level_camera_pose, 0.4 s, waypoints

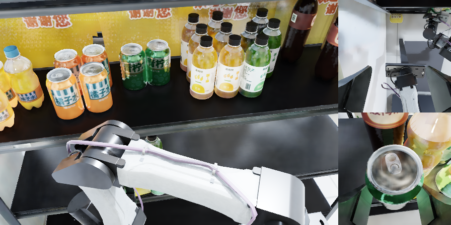R -151 722 461, -3 21 98, 100 -1 3, 65. L -359 175 300, -9 89 45, 98 0 18, 87. Camera 486, 0 69 73, 100 0 0
R462680365497521598600499503065 L410544325491589545598500518087

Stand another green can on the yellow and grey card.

R462681365496522597600499504023
